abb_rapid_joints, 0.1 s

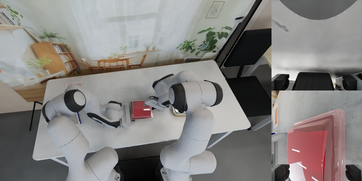R joints -13 24 14 -138 71 138 -17, 442 -119 65, 2 71 -70, -2 -70 -71, 78. L joints 34 46 -44 -137 -76 152 30, 403 13 16, -1 -84 -55, 100 0 -1, 74. Camera -131 20 1182, 55 -4 -83, -10 -99 -2
T_ROB_R: MoveAbsJ [-12.8,24.2,14.1,-138.4,71.0,137.7,-17.5], vmax, fine, tool0;
T_ROB_R: g_MoveTo 78.0;
T_ROB_L: MoveAbsJ [33.8,46.2,-44.1,-136.7,-76.1,152.2,29.6], vmax, fine, tool0;
T_ROB_L: g_MoveTo 74.0;

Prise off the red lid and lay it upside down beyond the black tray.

T_ROB_R: g_MoveTo 77.8;
T_ROB_L: MoveAbsJ [34.3,46.2,-44.3,-136.9,-76.2,152.3,29.8], vmax, fine, tool0;
T_ROB_L: g_MoveTo 74.5;
